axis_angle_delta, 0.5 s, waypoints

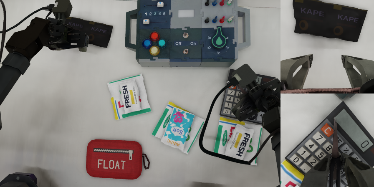R 376 -419 65, 27 6 -96, 59 -80 11, 15. L 527 148 71, 4 -1 -100, -6 -100 1, 62. Camera 297 -187 860, 9 13 -99, 4 -99 -13

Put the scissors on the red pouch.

right position: -9.5 16.0 1.1; rotation: -0.01 0.29 0.96 16.9; gripper: 0.0
left rotation: 0.08 0.61 -0.79 0.2; gripper: 6.2
